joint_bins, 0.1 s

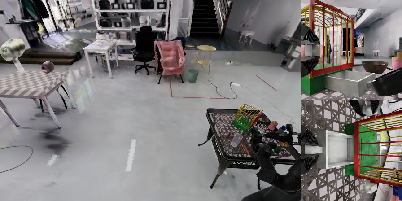R joints 13 -42 37 -131 -36 27 -31, 355 -83 34, 78 33 -53, 39 -92 0, 16. L joints 9 36 -34 -110 -70 3 12, 414 40 100, 80 -60 0, 0 0 -100, 22. Camera -163 1197 1055, 77 -23 -59, -29 -96 0

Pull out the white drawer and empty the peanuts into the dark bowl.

128 129 129 131 131 124 130 0 128 128 128 128 128 128 128 1
